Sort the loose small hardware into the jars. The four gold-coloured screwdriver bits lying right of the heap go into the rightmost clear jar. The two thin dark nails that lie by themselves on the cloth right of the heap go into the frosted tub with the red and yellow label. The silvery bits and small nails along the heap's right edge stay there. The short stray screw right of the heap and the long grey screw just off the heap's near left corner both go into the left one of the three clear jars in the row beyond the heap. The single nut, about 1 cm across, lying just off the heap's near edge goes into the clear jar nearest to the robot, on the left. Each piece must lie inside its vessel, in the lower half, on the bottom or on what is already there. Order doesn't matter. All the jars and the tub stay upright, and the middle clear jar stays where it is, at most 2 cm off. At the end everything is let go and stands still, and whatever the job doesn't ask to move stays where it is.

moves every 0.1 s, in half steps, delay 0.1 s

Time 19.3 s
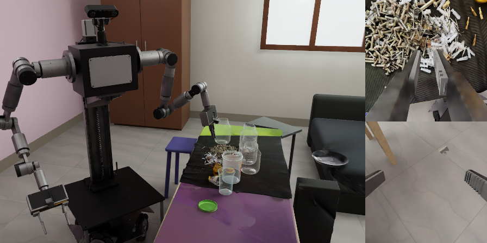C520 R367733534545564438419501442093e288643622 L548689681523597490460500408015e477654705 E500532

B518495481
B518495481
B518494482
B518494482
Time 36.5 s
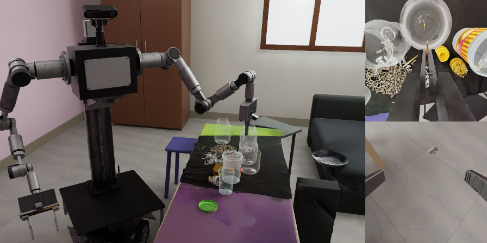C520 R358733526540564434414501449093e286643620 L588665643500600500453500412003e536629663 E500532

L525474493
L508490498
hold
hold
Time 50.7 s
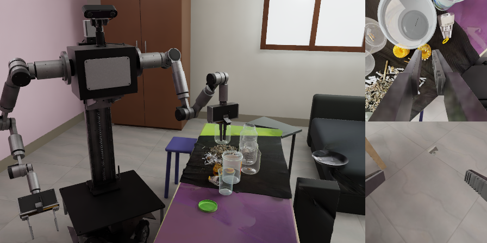C520 R358733526540564434414501449093e286643620 L552665622502600492413498451012e513639653 E500532

hold
hold
L494514499500496500500e488508505
L478556499501484503500e457528519
L459608504501470505500e421546537
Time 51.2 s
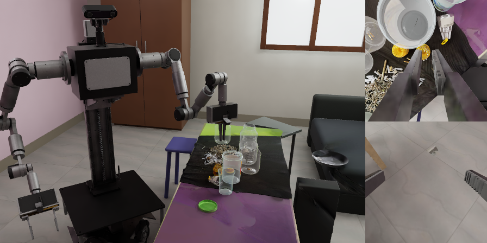C520 R358733526540564434414501449093e286643620 L551667621503600492415498448012e510641654 E500532

L439644518503460506500e391556557
L422660538506456506500e371550571
L417654556507454504500e366536575
L419632568508458502500e379518569
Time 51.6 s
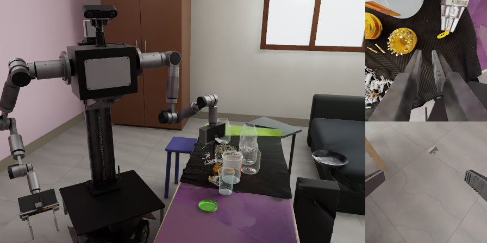C520 R358733526540564434414501449093e287643620 L538697626501600495434497425012e488650665 E500532

L427604566508466502500e400506557
L452562546506480501500e442500536
L482524519503494502500e480500514
L498504503
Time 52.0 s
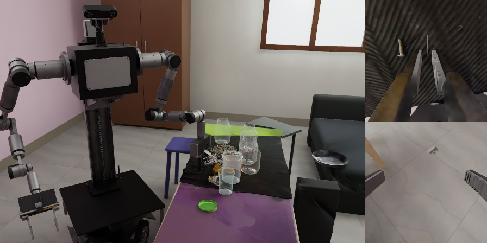C520 R358733526540564434414501449093e287643620 L526716637500600500452500412012e470652676 E500532

hold
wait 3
L500502500
L503504499
L504504500
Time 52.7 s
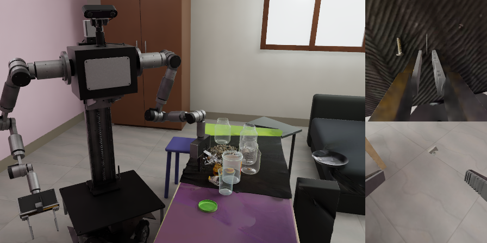C520 R358733526540564434414501449093e287643620 L526717637500600500452500412012e470652675 E500532

L504504500
L503504499
L504504498
L504504498
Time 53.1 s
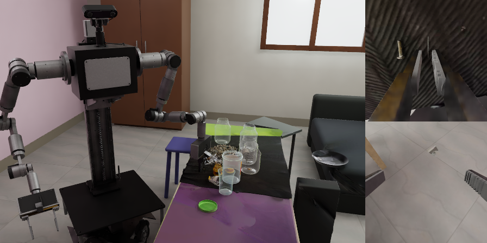C520 R358733526540564434414501449093e287643620 L526718637500600500452500413012e471652676 E500532

L503504499
L503504499
L503504499
L500504500
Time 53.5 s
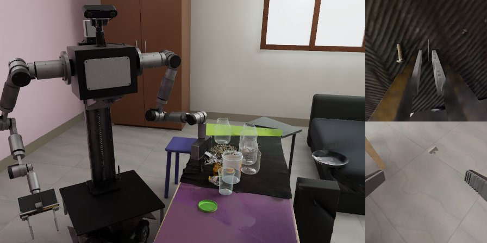C520 R358733526540564434414501449093e287643620 L527718637500600500451500413012e471652676 E500532

L500504500
L500504500
L500504500
L500504500
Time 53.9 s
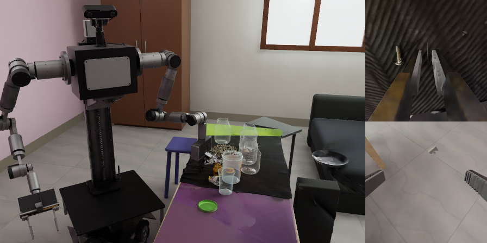C520 R358733526540564434414501449093e287643620 L527719636500600499451499413012e471652676 E500532

hold
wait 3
L500500500498500499488
L500500500498500499488
hold
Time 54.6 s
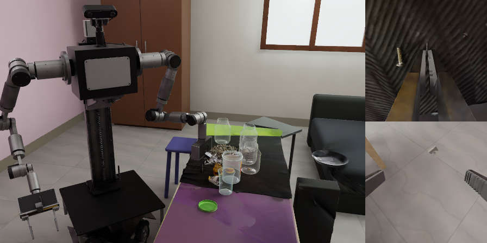C520 R358733526540564434414501449093e287643620 L528719636500600499452499413002e471652676 E500532

L497502501
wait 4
L500480500
L500460500
L505438499
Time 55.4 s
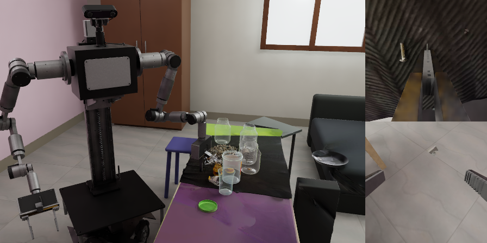C520 R358733526540564434414501449093e287643620 L527716637500600499452500412000e472652675 E500532

L513418494
L532416481499500497500
L554420471497500494500
L561424466497500494500
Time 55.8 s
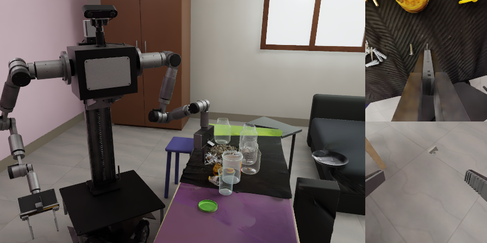C520 R358733526540564434414501449093e287643620 L532700635501600499452500412000e478651668 E500532

L563426467497498494500
L563426467497500494500
L563426467496500495500
L563426467496500495500
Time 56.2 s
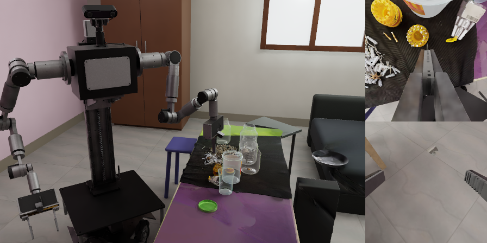C520 R358733526540564434414501449093e287643620 L547682627506600496452500412000e494646656 E500532

L563426467497500494500
L562428469497500494500
L562428469497500494500
L550440474
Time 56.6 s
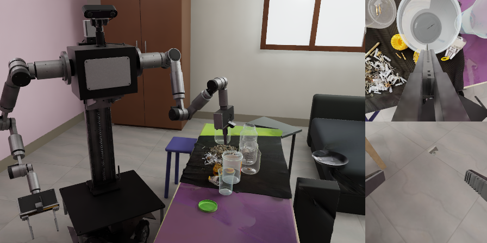C520 R358733526540564434414501449093e287643620 L560667620510599494452500412000e507638648 E500532

L537454480498500496500
L519476488
L505494499
hold
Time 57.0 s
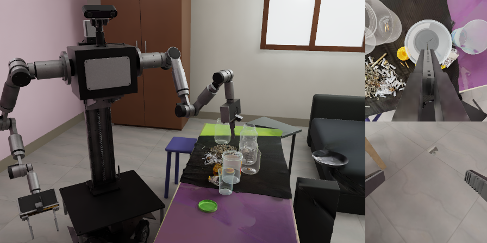C520 R358733526540564434414501449093e287643620 L565661617512599493452500412000e513633644 E500532

hold
L502510497e498504503
L509540492e490514513
L517578487501500498500e482528527
L515610486e475538539
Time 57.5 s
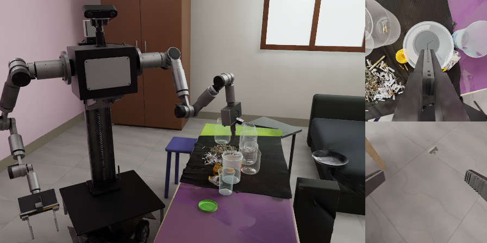C520 R358733526540564434414501449093e287643620 L567667616513599493452500412000e512635647 E500532

L508628491e471540546
L501636498e470538547
L495628504e472532544
L492602507499500502500e477524535
